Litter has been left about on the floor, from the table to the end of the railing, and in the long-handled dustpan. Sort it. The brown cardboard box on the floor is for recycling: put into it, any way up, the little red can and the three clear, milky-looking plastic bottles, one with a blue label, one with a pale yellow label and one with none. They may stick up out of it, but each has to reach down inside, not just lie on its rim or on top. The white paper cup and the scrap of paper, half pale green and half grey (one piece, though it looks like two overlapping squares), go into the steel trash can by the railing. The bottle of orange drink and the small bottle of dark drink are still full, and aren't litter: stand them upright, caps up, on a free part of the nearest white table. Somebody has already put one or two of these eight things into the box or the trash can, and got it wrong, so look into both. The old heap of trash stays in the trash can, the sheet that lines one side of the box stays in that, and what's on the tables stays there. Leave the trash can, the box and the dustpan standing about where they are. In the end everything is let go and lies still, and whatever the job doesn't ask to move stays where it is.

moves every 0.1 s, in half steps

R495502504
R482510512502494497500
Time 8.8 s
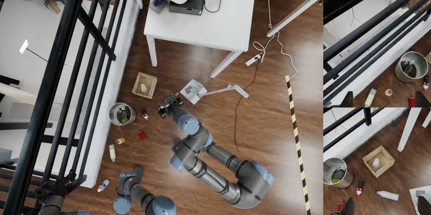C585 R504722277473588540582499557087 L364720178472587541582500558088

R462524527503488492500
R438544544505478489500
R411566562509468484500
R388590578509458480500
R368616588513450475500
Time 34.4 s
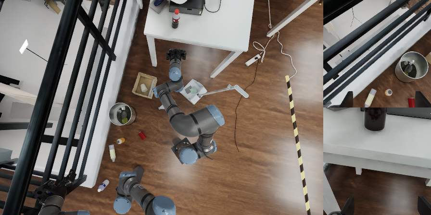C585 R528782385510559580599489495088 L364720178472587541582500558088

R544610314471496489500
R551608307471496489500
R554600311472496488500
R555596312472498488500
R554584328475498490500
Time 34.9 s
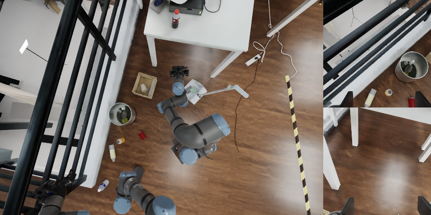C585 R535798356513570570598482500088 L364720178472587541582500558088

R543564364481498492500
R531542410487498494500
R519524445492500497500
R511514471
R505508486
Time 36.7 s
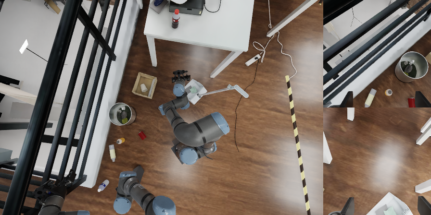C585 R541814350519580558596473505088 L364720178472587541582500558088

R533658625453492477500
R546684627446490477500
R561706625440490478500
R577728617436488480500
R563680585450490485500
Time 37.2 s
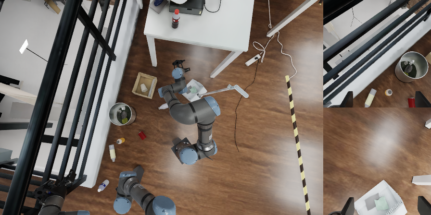C585 R548841369527590535592465519088 L364720178472587541582500558088

R574692573449490486500
R587706558445490488500
R602732546438490491500
R585688532450492495500
R595700515446492497500
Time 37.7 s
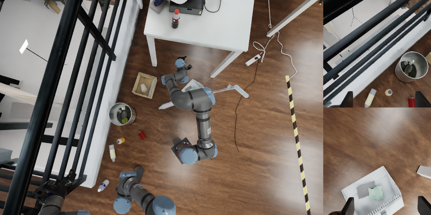C585 R561872378531594510589467533088 L364720178472587541582500558088

R600706496445492498500
R612722478440492502500
R619730458438492505500
R593678460452494506500
R590670448454494507500
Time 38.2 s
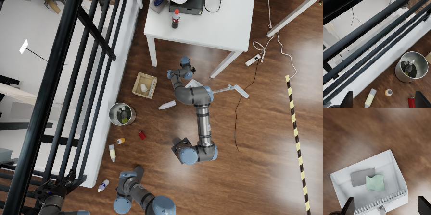C585 R577902375531594483587479544088 L364720178472587541582500558088

R585660437455494508500
R585656427456494511500
R580648419457496509500
R572630421462496510500
R556606429469498510500
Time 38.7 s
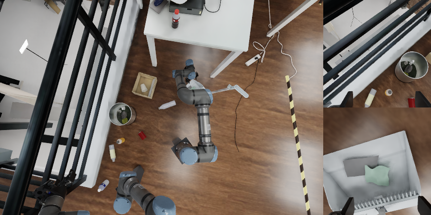C585 R589925364528589464587494550088 L364720178472587541582500558088

R540576445477498508500
R525548464487500505500
R514528480492500504500
R507516490
R502508497
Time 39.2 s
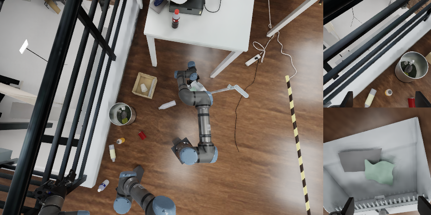C585 R593932359525587457587500550088 L364720178472587541582500558088

R501504498
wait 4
R500502500
R499504497
R501504496498500499500
R501504496
R502506494
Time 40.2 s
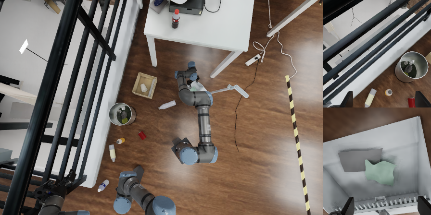C585 R593933358525586456587501550088 L364720178472587541582500558088

R501506496
R502506494499498497500
R502506494
R502506494
R500506493
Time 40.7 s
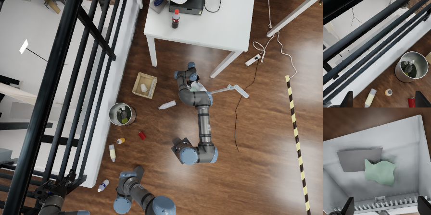C585 R593934358526586456586500551088 L364720178472587541582500558088

R500504493498500499500
R500504493
R500504493
R500506493497500498500
R500506493
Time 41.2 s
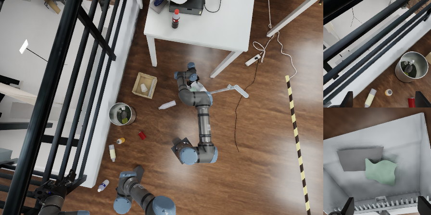C585 R593935357526586455586500551088 L364720178472587541582500558088

R500506493
R501506496
R501506496
R501506496
R501506496498498499500
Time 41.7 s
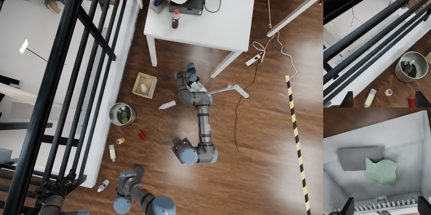C585 R593936356526585455586500551088 L364720178472587541582500558088

R501506496
R501504496
R501504496
R501504496
R501504496
R502506494
R500508493
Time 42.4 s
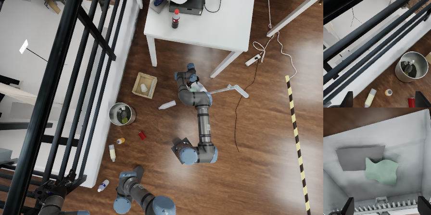C585 R594937355527585455586500551088 L364720178472587541582500558088

R500508493
R502508494
R502508494
R502508494498500499500
R503506492
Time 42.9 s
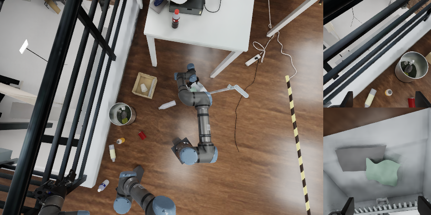C585 R594938354527585454586500551088 L364720178472587541582500558088

R503506492
R503506495
R503506495
R503506495
R502506497
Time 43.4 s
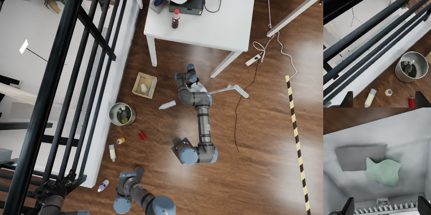C585 R594939353527585454586500551088 L364720178472587541582500558088

R502506497
R503506495498500499500
R503506495
R503506495
R503506495
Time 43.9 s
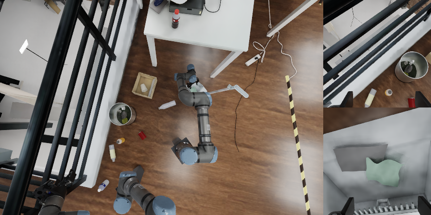C585 R594940353527584453586501551088 L364720178472587541582500558088

R503506495
R502506497
R502506497
R502506497
R502506497
